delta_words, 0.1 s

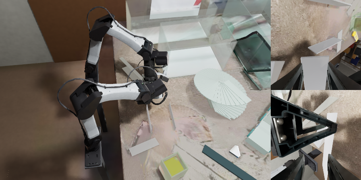R 31 948 671, -8 70 71, 8 71 -70, 41. L 77 988 696, 3 75 -66, 13 -65 -75, 42. Camera 1082, 0 81 58, 100 0 0

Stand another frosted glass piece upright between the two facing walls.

R left 1 down 13 away 2 tipnear 2 tipleft 2 close 1 L right 1 up 24 near 2 tipnear 3 tipright 2 close 11
